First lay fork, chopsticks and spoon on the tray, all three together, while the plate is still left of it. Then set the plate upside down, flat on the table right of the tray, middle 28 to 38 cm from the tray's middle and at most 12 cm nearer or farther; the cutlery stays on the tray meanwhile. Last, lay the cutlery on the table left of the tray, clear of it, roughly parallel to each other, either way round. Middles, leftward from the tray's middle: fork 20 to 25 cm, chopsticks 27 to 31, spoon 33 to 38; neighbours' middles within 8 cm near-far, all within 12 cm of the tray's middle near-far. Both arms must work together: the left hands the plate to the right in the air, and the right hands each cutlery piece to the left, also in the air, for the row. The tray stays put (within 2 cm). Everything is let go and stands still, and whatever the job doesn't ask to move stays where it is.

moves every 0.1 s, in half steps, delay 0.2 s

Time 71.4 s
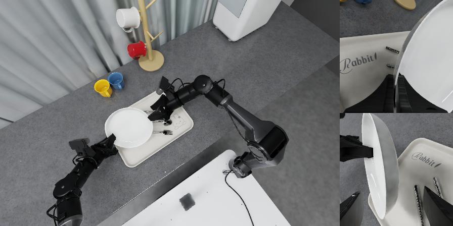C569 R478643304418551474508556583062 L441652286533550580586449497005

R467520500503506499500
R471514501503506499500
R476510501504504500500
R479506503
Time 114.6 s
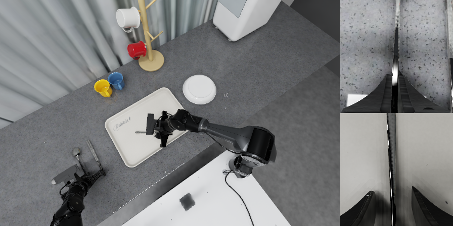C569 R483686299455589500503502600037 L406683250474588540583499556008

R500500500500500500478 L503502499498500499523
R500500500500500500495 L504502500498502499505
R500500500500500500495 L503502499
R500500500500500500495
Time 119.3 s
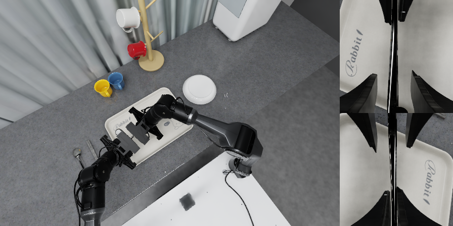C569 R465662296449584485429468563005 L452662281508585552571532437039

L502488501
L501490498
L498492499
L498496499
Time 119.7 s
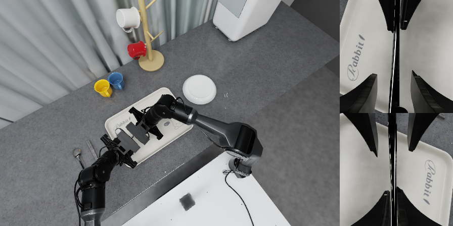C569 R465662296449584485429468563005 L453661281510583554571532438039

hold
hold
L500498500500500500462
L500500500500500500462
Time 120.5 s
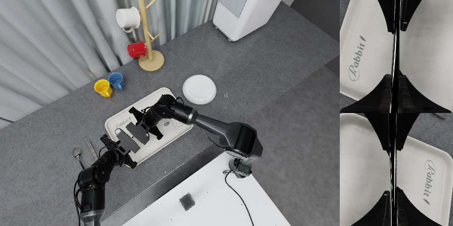C569 R465662296449584485429468563005 L453661281510583555571533438009

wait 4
R500500500500500500533
R500498500500500500533
R500500500500500500523
hold
hold
hold
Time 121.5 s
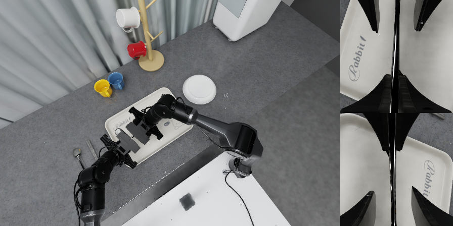C569 R465661296448584485429468563037 L453661281510583555571533438009

hold
R513474499502502501500
R527446498
R533434497
R540448504496512502500 L490504494498484496492
R545472515490522501500 L480510487494470494492
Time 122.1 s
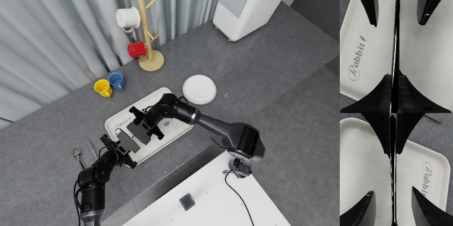C569 R467654295447583484429466561037 L453661281510583555571533438009

R546492524486530500500 L472514485492458490492
R545504526482534498500 L467516484494454491492
R539508527481536500500 L469516482496454491492
R538508529482536503500 L469516482496454491492
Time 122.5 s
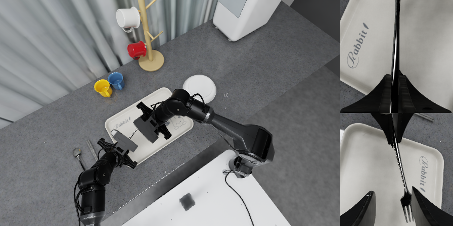C569 R476649296445582486437469571037 L450662279503585552583526451009

R537510528482536503500 L467514484499454490492
R536512530482536503500 L466516486501454491492
R536514530482536503500 L466516486503454492492
R536514530482536503500 L465516485503454492492
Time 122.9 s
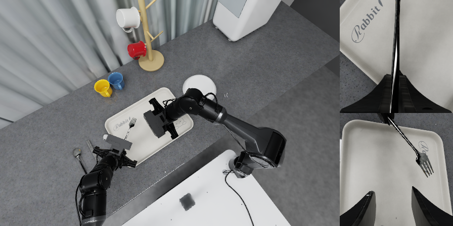C569 R483649298442581490451475583037 L446665275496586550595519475009

R535516531482536505500 L465518485503454492492
R533516530482536505500 L464518486504454493492
R533518530482536505500 L464520486506456494492
R533518530481536504500 L463518488508456495492
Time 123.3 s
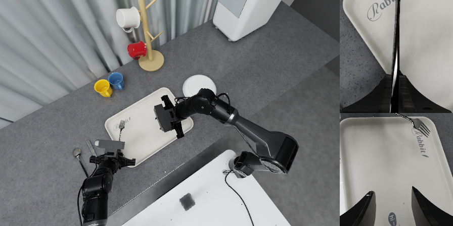C569 R491649301438578494467481592037 L442668272489587548599512501009

R532518532482536505500 L463520488509458494492
R532520532482538505500 L464522486509458494492
R532520532482538505500 L465524487509458494492
R532522532482538505500 L464526489509458494492
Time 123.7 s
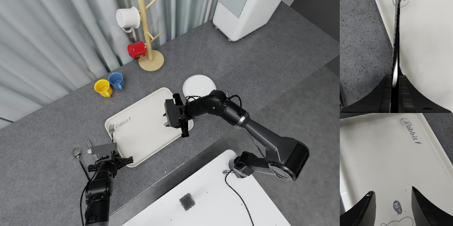C569 R498649303435576499484488598037 L438671269482587547596505527009

R531522534482536505500 L466530490510458492492
R529522533482534505500 L469532492510462492492
R520520529486526503500 L476526497507474497492
R513520525489522502500 L481524500501486503492
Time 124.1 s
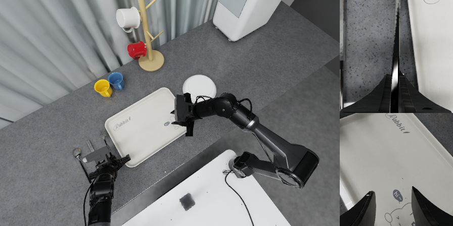C569 R504650305433574505502495600037 L435676267477586546586496551009

R508520524492518502500 L485526502494496506492
R507520523492516502500 L486530503491502506492
R505522522492516502500 L487532501489504507492
R503522521492516502500 L489532502490504508492
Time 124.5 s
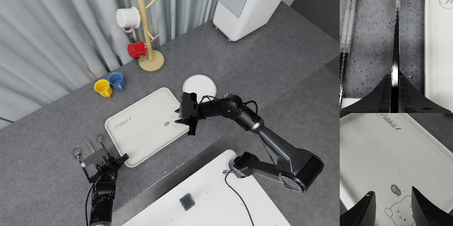C569 R507650306432573509510497599037 L434678267476586545582493557009

R504522524492516502500 L490530501491504506492
R504520524491514499500 L490530501490504505492
R502520523493512500500 L488526500491504506492
R500520519494510498500 L490520501493504507492
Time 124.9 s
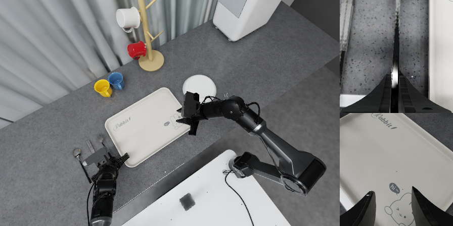C569 R508650307431572511515499599037 L434681267476587542582495557009

R496520517494508498500 L490514501493504507492
R495520518494506498500 L490514501495504508492
R495520518494506498500 L488512500495504508492
R495520518495506497500 L488512500495504508492
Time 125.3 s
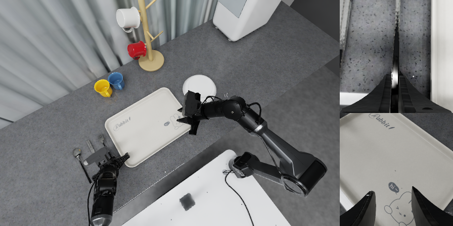C569 R508650307431572512516500599037 L434682267476588541582495557009

R495520516497504498500 L491510499496504507492
R495516511 L496506500
R498510506
R499504502
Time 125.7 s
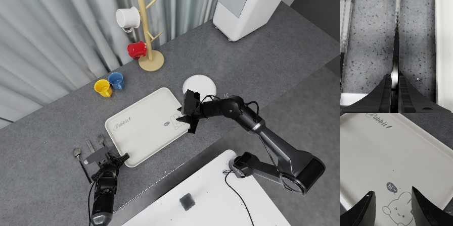C569 R508652309432572512519501598037 L432683267474588540583499556009

hold
hold
hold
L501502498498500499526
L501500498498500499526
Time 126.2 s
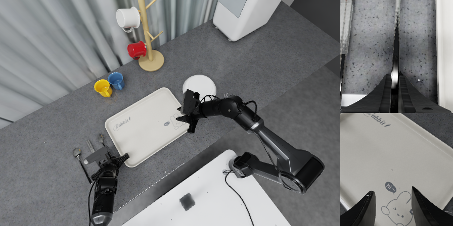C569 R508652309432572512519502598037 L432683267474588540583499556009

L501474498498500499518
L501450498
L498418485505500503500
L494396472511500505500
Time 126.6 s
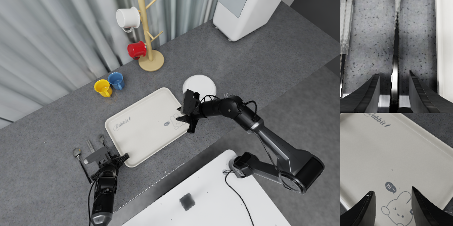C569 R508652309432572512519502598037 L432682267474588539583500556033

L487388456514500509500
L486390448514500509500
L484396440514498509500
L483398437515498510500
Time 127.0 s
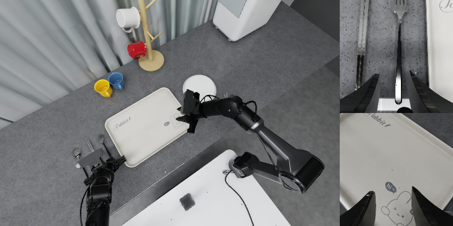C569 R508652309432572512519502598037 L432666262471585544584500555033

L486430458510498506500
L491460480506500502500
L495482497
L497488501
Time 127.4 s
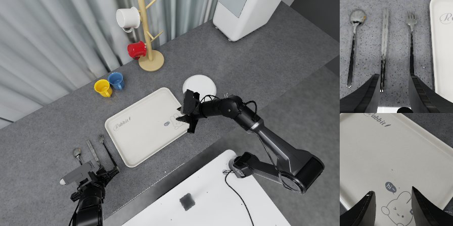C569 R508652309432572512519502598037 L430655254468581549583500555033

L498488503
L498488503
L498488503
L499492502
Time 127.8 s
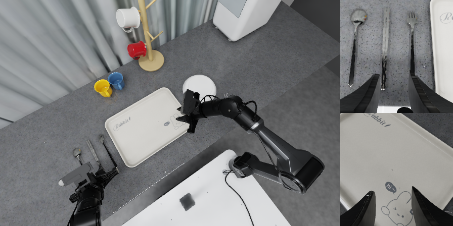C569 R508652309432572512519502598037 L430655254469581549584499555033

L499496502
hold
hold
hold
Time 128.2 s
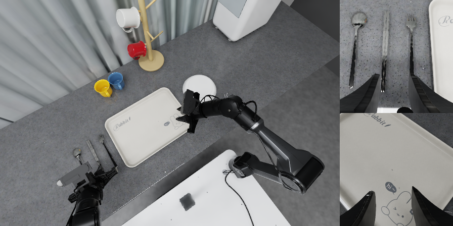C569 R508652309432572512519502598037 L430653254469581550583499555033

hold
hold
hold
hold
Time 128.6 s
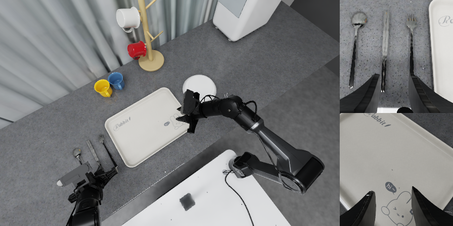C569 R508652309432572512519502598037 L430653254469581550583499555033

hold
hold
hold
hold
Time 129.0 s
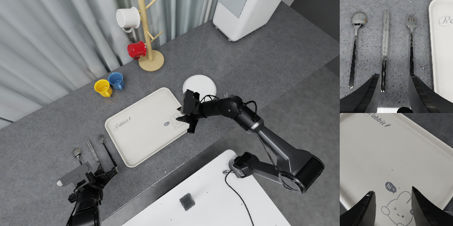C569 R508652309432572512519502598037 L430653254469581550583499555033

hold
hold
hold
hold
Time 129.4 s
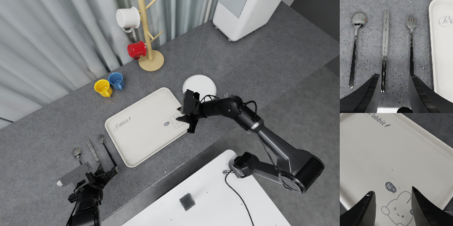C569 R508652309432572512519502598037 L430653254469581550583499555033

done
